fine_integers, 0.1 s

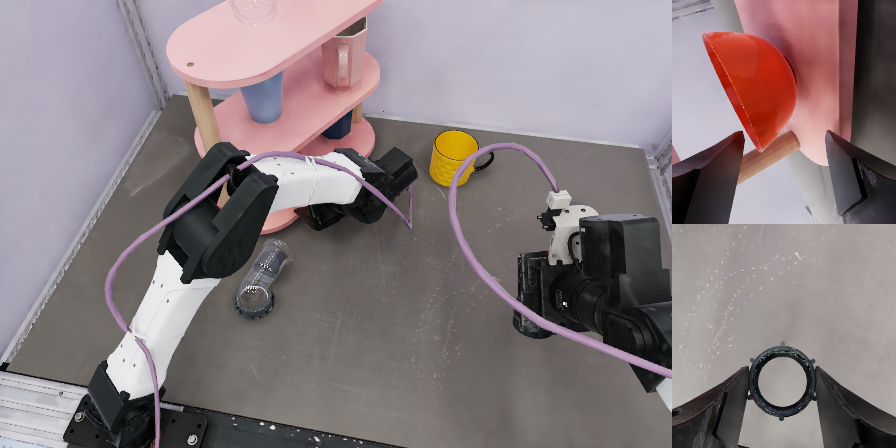R 230 -236 154, 63 17 -75, 27 -96 1, 50. L 439 161 71, 59 62 -52, -40 -34 -85, 63. Camera -119 -18 749, 59 11 -80, 18 -98 -1
22986,-23629,15359,-28330,-3910,-10639,5047,43920,16054,7106,-19690,8547,-4150,6319

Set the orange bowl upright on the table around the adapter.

23000,-23627,15376,-28321,-3914,-10663,948,44829,17079,8018,-19747,8660,-4443,5772
